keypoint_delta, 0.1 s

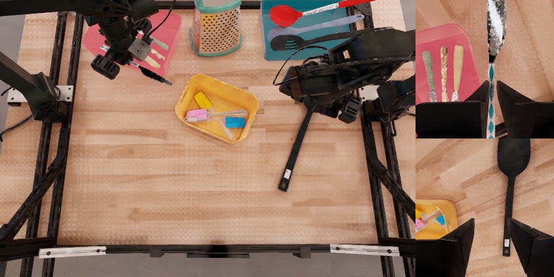R 240 681 271, -12 99 7, 91 14 -40, 39. L -211 721 418, -1 100 0, -51 -1 -86, 8. Camera 831, 0 96 27, 100 0 0

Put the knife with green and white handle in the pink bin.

R500500500496499502504501498 L491501569501500510496500495
